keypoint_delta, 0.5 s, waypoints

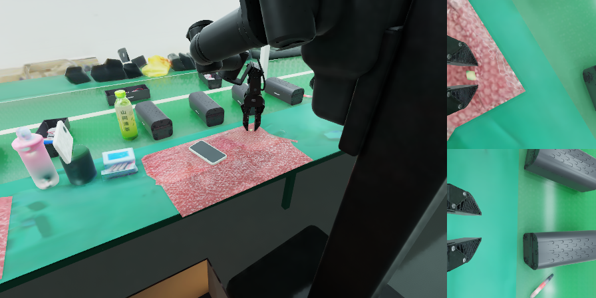R 414 389 1104, -25 87 43, 86 0 50, 32. L 120 533 972, 0 100 0, 100 0 -2, 28. Camera 552, 0 55 83, 100 0 0

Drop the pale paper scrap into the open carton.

R500500500496500498504500502 L500503500496499500505499500
